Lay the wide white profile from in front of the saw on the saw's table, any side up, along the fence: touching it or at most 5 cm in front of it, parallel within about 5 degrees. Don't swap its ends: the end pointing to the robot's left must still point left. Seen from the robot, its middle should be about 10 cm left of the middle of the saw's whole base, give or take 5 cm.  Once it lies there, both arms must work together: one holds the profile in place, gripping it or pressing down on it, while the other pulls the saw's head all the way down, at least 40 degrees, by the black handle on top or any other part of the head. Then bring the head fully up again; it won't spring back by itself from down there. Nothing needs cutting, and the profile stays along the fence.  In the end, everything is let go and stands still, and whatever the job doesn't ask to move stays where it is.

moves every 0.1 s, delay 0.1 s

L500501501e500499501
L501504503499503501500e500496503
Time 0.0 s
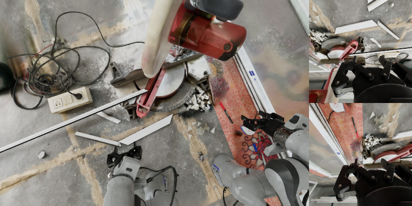C584 R620676256488589545403500475088e641628108 L467674219489589544403500474088e517629079

L503508506498506501500e500492508
L505514510497509502500e501487513
L508519515496513503500e501481520
L510525519494516504500e501476526
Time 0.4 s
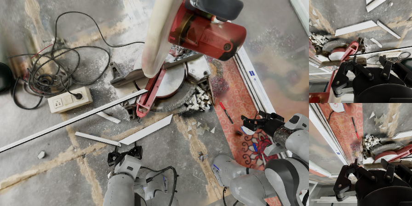C584 R620676256488589545403500475088e641628108 L468676220490590543402498480088e517628080

L510531522493518504500e502471533
L510536524493521504500e501468539
L510541524492523504500e501467544
L510546523492525504500e499467548
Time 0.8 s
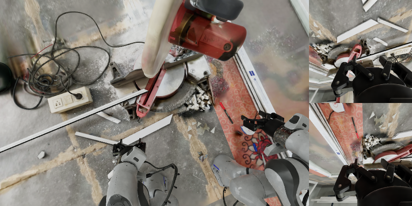C584 R620676256488589545403500475088e641628108 L472685224494592539400493500088e517621087

L511549522492526503500e498467551
L511553521492527503500e496468554
L512555519492528503500e494470557
L513558516493528502500e492473559
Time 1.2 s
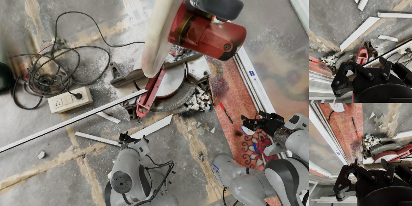C584 R620676256488589545403500475088e641628108 L476700229500595532404491527088e516613099

L514559513493528501500e490476559
L514560510494528500500e489479560
L514559506495527500500e487482559
L514558503495527500500e486486558
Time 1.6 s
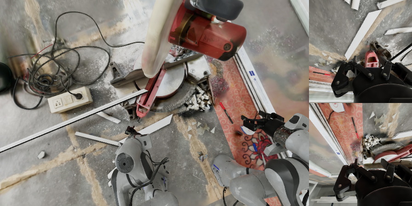C584 R620676256488589545403500475088e641628108 L481717232507597524416492554088e514606115

L514556500496526499500e486489556
L514553498496524499500e485492554
L513550496497522498500e485494551
L513546495497520498500e485497547
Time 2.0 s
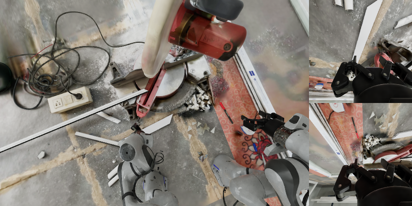C584 R620676256488589545403500475088e641628108 L485733230512598516434496575088e510603129

L512541494498518498500e487498542
L511535495499516498500e488500536
L509529495499513499500e490501530
L507522496500510499500e492501523
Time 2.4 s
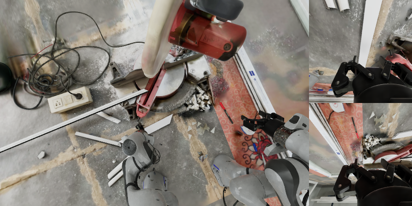C584 R620676256488589545403500475088e641628108 L489745228517598511448500586088e506602140

L505515498500507499500e494501516
L503508500501504499500e497501509
L501504502
L501501503
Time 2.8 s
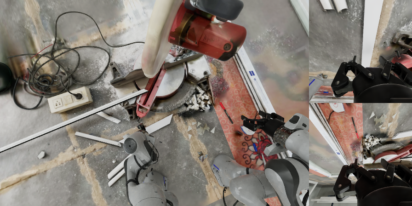C584 R620676256488589545403500475088e641628108 L490750226519598508454501589088e504602145

L501500503
L501500503
L501500503
L500500503
L500500503
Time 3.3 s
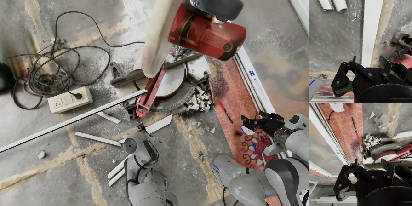C584 R620676256488589545403500475088e641628108 L490750226519598509455501589088e504603145

L500500502
L500500502
L500500502
L500500502
L501500502
L501501502
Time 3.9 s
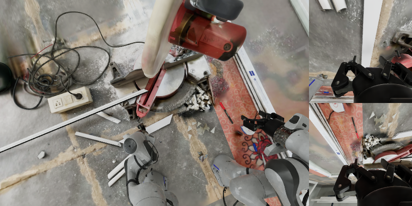C584 R620676256488589545403500475088e641628108 L490750226519598509455500589088e504603145

hold
hold
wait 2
L499511502
L498521503
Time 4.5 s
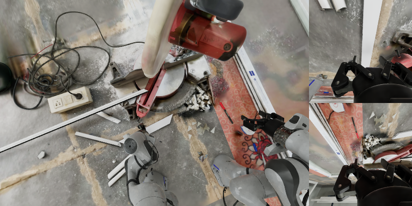C584 R620676256488589545403500475088e641628108 L490750227519598510455500589088e504603146

L498529503
L499531503
L500525504
L501521506
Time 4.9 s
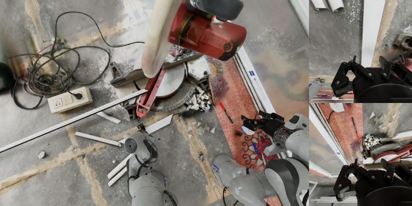C584 R620676256488589545403500475088e641628108 L489757226518598510455499589088e501604153

L502517507
L502514507
L503509506
L502508506
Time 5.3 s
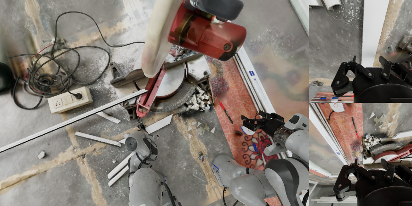C584 R620676256488589545403500475088e641628108 L489762226518598509455500589088e497605160

L502508506
L502508505
L502510505
L502508505
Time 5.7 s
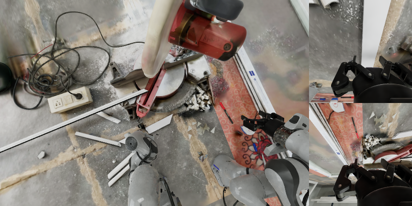C584 R620676256488589545403500475088e641628108 L489765227519598509455500589088e496606163

L502505505500500500460
L502502505500500500460
L502500505500500500460
L501499505500500500460
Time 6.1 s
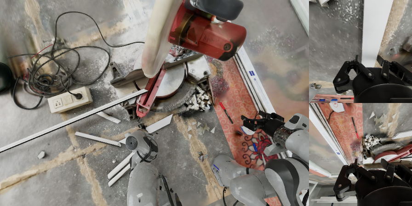C584 R620676256488589545403500475088e641628108 L489766227519598509455500589071e495607165

L501499504500500500460
L502499504500500500460
L502500503500500500460
L502500503500500500460
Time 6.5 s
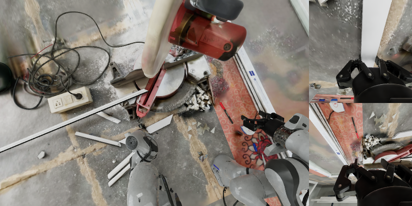C584 R620676256488589545403500475088e641628108 L489766227519598509455500589054e495607165

L502499503500500500460
L502499503
L502500503
L502500503
L502500503
L502500503
L502500503
L502499503
L502500503
L501500503
L501500502
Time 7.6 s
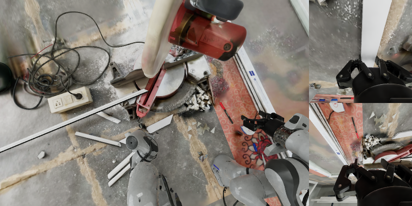C584 R620676256488589545403500475088e641628108 L489766228519598509455500589054e495607165

hold
R492485506503496498500 L501485502501500501490
R484471512505492497500 L502470502
R473452520509486495500 L504446503504501502490
R466439526511482493500 L506425502506501503490
R462433530512480492500 L508410499508501504490
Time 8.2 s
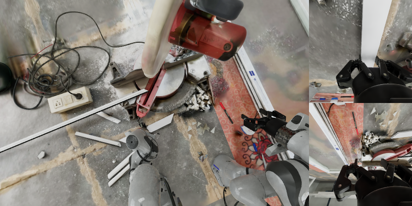C584 R616668259487586549405504468088e643627109 L490761230518598511456498590054e498606160

R473451524508485493500 L506428491506500504490
R473451525508485493500 L506428486506500504490
R472448528509484492500 L506429488506500505490
R467438531511481491500 L507423495507501506490
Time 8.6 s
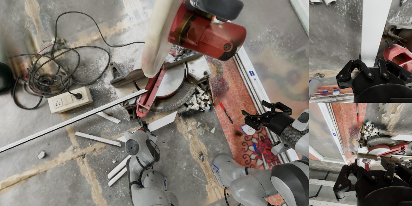C584 R606652265483581556412512454088e646623115 L492740234517597518458490590054e509603138

R463433533512480490500 L507427515509501507490
R462431534512480490500 L506435531510501507490
R466438532511482490500 L505456540509501505490
R470446529509484491500 L503475544506501504490
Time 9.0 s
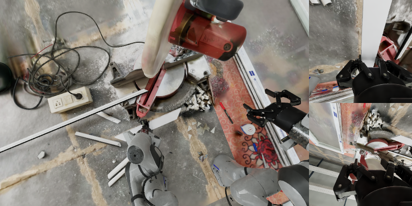C584 R596633272477575562423525441088e648618123 L494721240512595529461478589054e516605123

R474452527508485492500 L500488546504500503490
R481464522506489494500 L498496539502499502490
R482465521506489494500 L497499542502499502490
R482463521507489494500 L495500546503499502490
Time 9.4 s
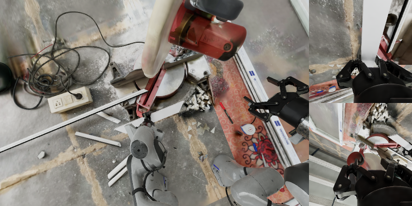C584 R588620278473572564433534434088e648613131 L496716252510593534463471589054e514604129

R479459522508487494500 L494499551504499503490
R483465519507490495500 L494498543503499502490
R482465520506489494500 L494498544503499502490
R480463521507489494500 L494497546504500502490
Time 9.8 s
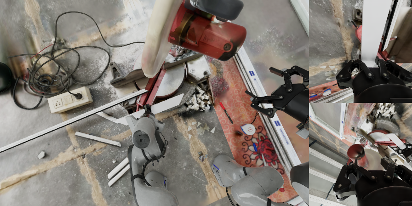C584 R583610282470568566441541430088e647610137 L496717264509592538465467588054e510603140

R478458522508487494500 L494496551505500503490
R481465519506490495500 L495496543504499502490
R480466521506489495500 L495497545504499502490
R478465523506488494500 L495496547504499502490
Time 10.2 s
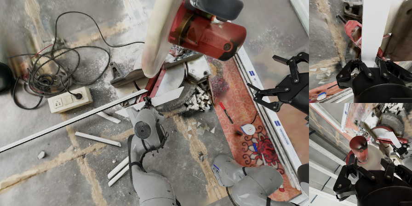C584 R578600287466565568450549428088e646607143 L496717276507591542467463587054e505603150

R475462525507487494500 L495495552505499502490
R478468521505489495500 L495495544504499501490
R476471524506488495500 L494497544504499501490
R473472527506487495500 L492497544504499501490
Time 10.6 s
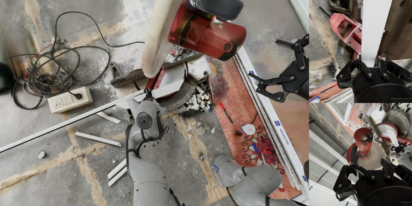C584 R572590292462561569460557428088e644605151 L496717288506589545468459585054e500605159

R470471531507485494500 L491496547504499502490
R474476527506487495500 L491496540503499502490
R473480532506488495500 L489497535503499501490
R472484534506488495500 L489498531
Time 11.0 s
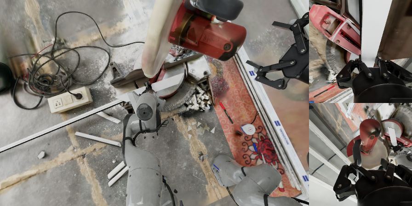C584 R566584299457559569471563428088e640603160 L496718299505588548469456584054e495608168

R472486535506488496500 L489498527
R473487534506489496500 L490497524
R479489526505491497500 L491495519
R482491523505493498500 L491495517
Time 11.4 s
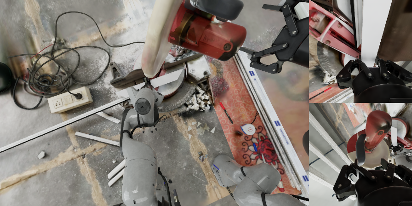C584 R560582308453558567481567428088e634602168 L495719305506587549469455584054e492611173

R484492519505494498500 L490495516
R486494517504494499500 L490495515
R487495515503495499500 L490495514
R489495514503495499500 L490495512
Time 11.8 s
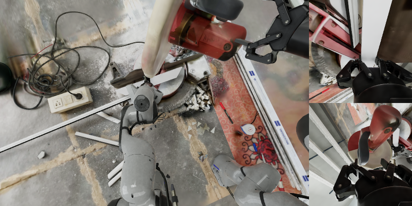C584 R556581312451556566486570430088e631602173 L494720309506586550469454583054e490613176

R489495513503495499500 L490495511
R489496512503495499500 L490495510
R489496512503496499500 L490495510
R490496510503496500500 L491494508500499503490
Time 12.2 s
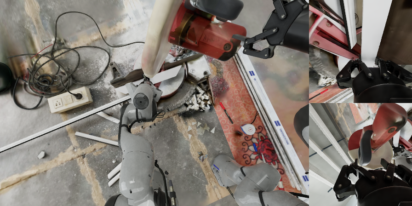C584 R555581315449556566489571431088e628602176 L493721312507586550469454583054e489614178

R492496508502497500500 L492494506499499503490
R493496505 L492493504
R494495504 L492492503
R495495503 L492492502
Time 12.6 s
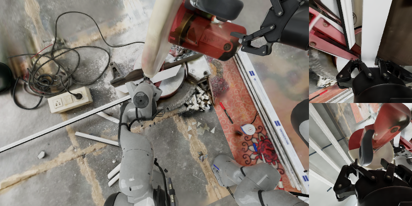C584 R554581317449556566490572431088e627602177 L493721313506586550469454583054e489615179

R495496502 L492492502
R495497502 L492493501
R495497502 L493493501
R495497502 L495495500
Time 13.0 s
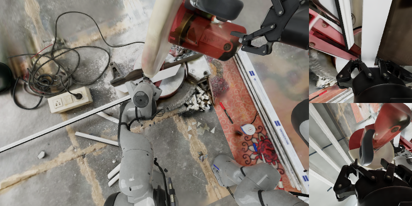C584 R553581317449555566490572431088e627602177 L492721313506586550469453583054e489615179

R495497502 L495495499
R495498502 L495495499
R495498502 L495495499
R496498502 L495495499
R497498502 L495495499
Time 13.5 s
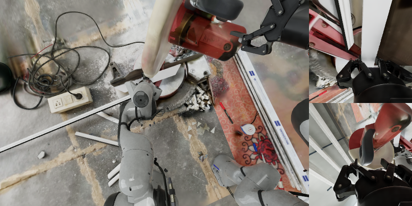C584 R553581317449555566490572431088e627602177 L492721314505586550469454583054e489615179

R497498501 L496495499
R497498501 L497496499
R497498501 L499497498
R497498501 L500498498
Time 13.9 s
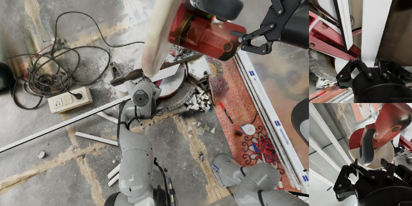C584 R553581317448555566490572432088e627602178 L491720314504587550469454583054e489615179

R497499501 L500498497
R497499501 L500498497
R498499501 L500498497
R498499501 L500498497
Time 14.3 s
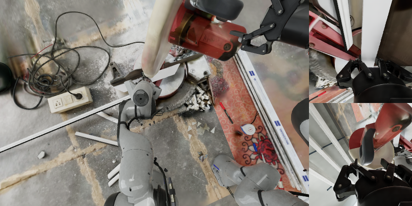C584 R553580317448555566490572432088e627603178 L491720314504587550469454583054e489615179

R498499501 L500498497
L499498497
L499498497
L499499497
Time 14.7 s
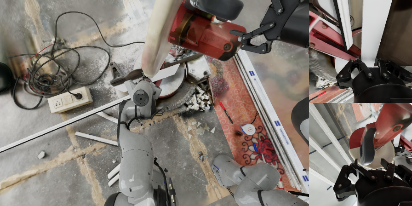C584 R552580318448555565491573432088e626603178 L491720314504587550469454583054e489615179

L500500497
L500500497
L500500497
L500509499
L500517501
L500517502
L501520503
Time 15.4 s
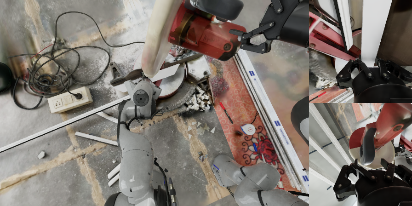C584 R552580318448555565491573432088e626603178 L490720314503587549469454583054e490615179

L502521504
L502521505
L502520506503500499490
L502517506503500499490
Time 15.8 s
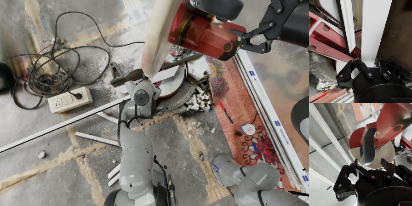C584 R552580318448555565491573432088e626603178 L490725313503588547469456584054e489616181

L502515506503500499490
L502514505503500499490
L501514505503500499490
L501512505503500499490
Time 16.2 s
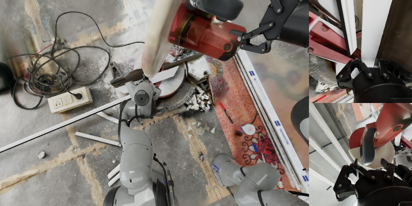C584 R552580318448555565491573432088e626603178 L490728313503588548469456584054e489617183

L501510505503500499514
L502508505503500499505
L502506504503500499505
L502506503
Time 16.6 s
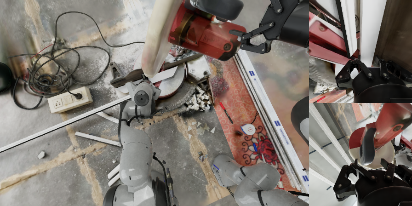C584 R552580318448555565491573432088e626603178 L490729314504587549469455583059e488618184

L502507501
L502508501
L502508501
L502508500
L501508500
L501508500
L501507500
L502507499
L502506499501500500507
L502506498501500500507
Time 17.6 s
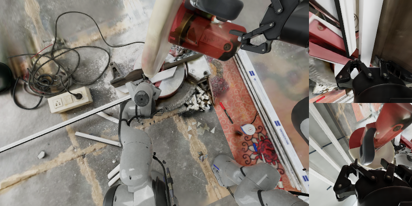C584 R552580318448555565491573432088e626603178 L491729314504587549469454583060e489618184

L502506498500500500505
L501506498
L501506497
L500506497
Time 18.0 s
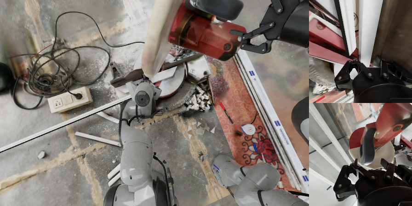C584 R552580318448555565491573432088e626603178 L491729315503587550469454583066e489618184

L500506497
L501506497
L501506497
L501506497
L501506497
L500506497
L500506497
L500505498
L501505499
L501504499
L501504499
L501504499
L500504499
L500504499
L500504499
L500504499
L500504499
L500503500
L500502501
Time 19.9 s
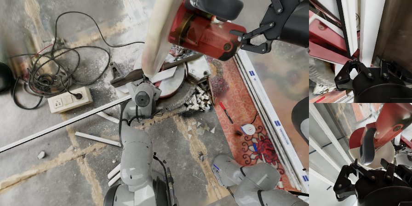C584 R552580318448555565491573432088e626603178 L491730314503587549469454583066e489618184

hold
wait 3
L502488494
L504476488
L503467481500499497460
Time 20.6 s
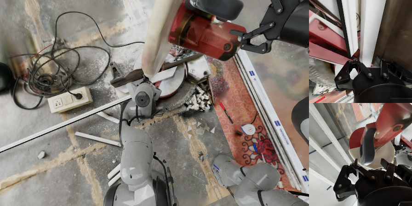C584 R552580318448555565491573432088e626603178 L491730314503587550469454583066e489618184

L501460475498496495460
L493467473495492491460
L486476473492489487460
L483487477491487484460
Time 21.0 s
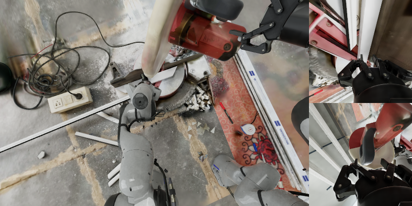C584 R552580318448555565491572432088e626603178 L490721311506586550460456580039e489614178

L482494482491486481466
L482497486491486480476
L484496490491486479485
L485493494492486478495
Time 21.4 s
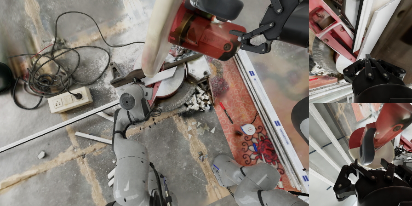C584 R552580318448555565491572432088e626603178 L482720306512589545439471574002e487613175

L486492497493485478500
L487493500493485477500
L488494501493484476500
L488494503493484476500
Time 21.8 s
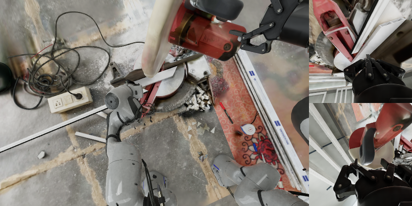C584 R552580318448555565491572432088e626603178 L474719303521589541424489564000e484613174

L487494504493483475500
L487494504493483475500
L486493504493483475500
L486493504494483475500
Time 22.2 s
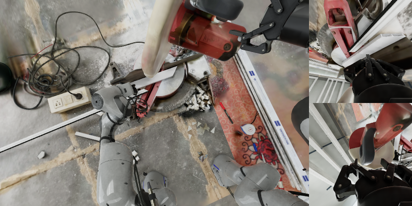C584 R552580318448555565491572432088e626603178 L468720302531586539413510548000e479614174

L485492505494483475500
L485492505494484476500
L485493506494484476500
R494505506 L489496508496487480500
